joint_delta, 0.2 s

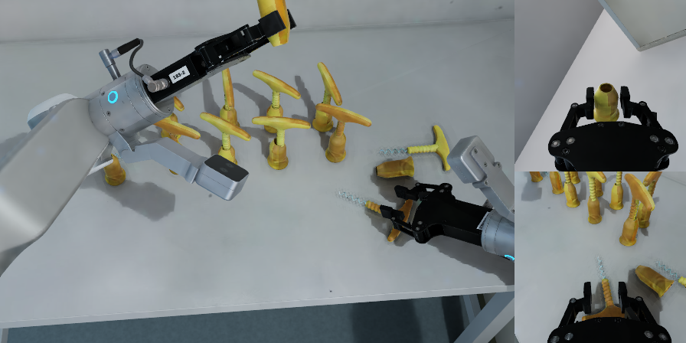R joints 41 42 -43 -60 36 10 47, 596 -205 55, 53 71 -46, 80 -60 0, 31. L joints -74 21 78 -48 55 -22 63, 584 -20 414, 12 -83 54, 69 -32 -65, 29. Camera 149 1 870, 52 -1 -85, -1 -100 1

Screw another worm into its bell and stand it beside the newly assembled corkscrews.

R573455469635472434611501 L500500500500500500500471
